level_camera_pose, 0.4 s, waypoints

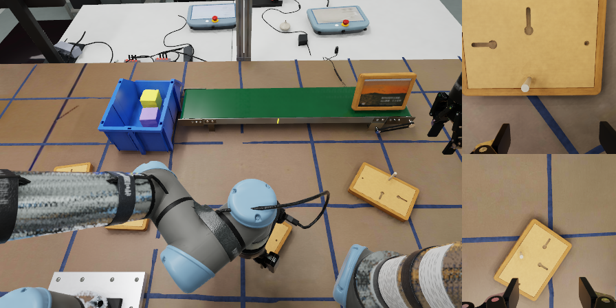R 476 512 366, 0 98 -22, -2 -22 -97, 61. L 16 682 157, 0 100 0, 82 0 -57, 88. Camera 746, -3 83 56, 100 4 0
R619628342500598478498478403061 L504671289500600500582500443088

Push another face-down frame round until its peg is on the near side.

R586639346499591458498458409061 L505685291500600500583500444088
